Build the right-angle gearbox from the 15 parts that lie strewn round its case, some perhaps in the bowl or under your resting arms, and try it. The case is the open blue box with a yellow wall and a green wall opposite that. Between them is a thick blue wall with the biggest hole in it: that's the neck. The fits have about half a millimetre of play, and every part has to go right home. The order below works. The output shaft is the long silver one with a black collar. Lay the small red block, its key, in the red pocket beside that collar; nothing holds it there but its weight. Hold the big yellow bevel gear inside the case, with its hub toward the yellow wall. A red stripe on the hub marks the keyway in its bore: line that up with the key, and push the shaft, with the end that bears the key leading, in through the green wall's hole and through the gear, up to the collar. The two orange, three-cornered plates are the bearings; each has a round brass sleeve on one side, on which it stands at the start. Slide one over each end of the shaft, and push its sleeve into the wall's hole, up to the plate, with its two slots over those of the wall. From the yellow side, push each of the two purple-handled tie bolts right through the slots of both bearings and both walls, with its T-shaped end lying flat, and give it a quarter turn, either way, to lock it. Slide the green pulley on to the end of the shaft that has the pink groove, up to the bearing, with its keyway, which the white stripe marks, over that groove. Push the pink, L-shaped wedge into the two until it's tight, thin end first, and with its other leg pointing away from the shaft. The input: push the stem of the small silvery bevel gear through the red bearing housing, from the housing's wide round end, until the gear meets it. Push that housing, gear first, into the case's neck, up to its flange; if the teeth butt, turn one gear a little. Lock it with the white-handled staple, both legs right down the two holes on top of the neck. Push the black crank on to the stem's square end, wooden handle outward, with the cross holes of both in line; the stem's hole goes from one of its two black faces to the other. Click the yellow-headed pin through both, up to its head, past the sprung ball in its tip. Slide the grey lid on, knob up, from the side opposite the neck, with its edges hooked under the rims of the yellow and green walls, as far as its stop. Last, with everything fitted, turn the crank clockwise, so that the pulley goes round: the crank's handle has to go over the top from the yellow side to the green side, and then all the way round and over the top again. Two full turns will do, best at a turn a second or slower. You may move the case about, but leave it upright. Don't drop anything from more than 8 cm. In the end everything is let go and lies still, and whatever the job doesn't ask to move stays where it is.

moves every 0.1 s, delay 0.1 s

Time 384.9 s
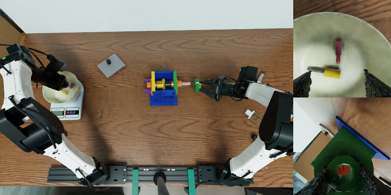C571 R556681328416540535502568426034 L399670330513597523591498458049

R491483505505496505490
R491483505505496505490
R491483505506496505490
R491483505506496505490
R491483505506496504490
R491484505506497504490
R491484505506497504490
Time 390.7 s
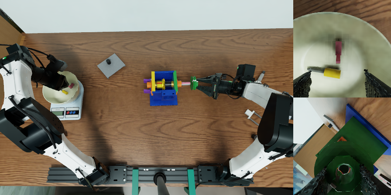C571 R552677329413534535501573431034 L399670330513597523591498458049

R500497498
R500497498
R500497498
R500497498
R500497498
R500497498
R500499498
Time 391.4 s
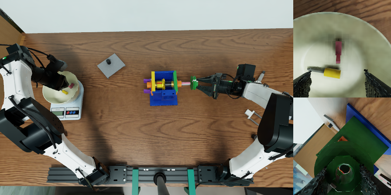C571 R552676330413534535501573431034 L399670330513597523591498458049

R500501498
R500502499
hold
hold
R500502499
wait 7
R498501500
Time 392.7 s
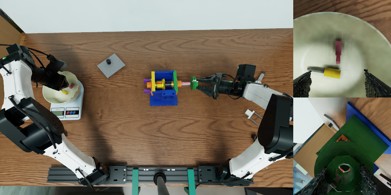C571 R552676329413534535501573432034 L399670330513597523591498458049

R496501499
R495501499497501501490
R496500500495502501490
R497499500498501500490
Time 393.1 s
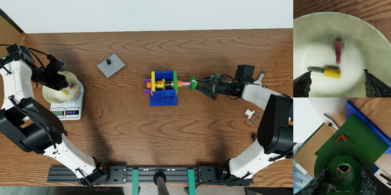C571 R550676329413534535500572431034 L399670330513597523591498458049

R497499500501500499490
R497500500504499498490
R497500500505498497490
R495500500502499498490
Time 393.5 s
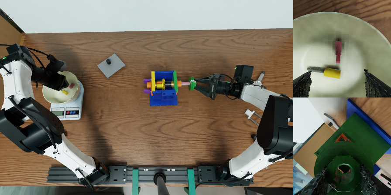C571 R549676329413534535501573432034 L399670330513597523591498458049

R493500501500500499490
R494500500
R494500500496502501490
R494499500495503501490
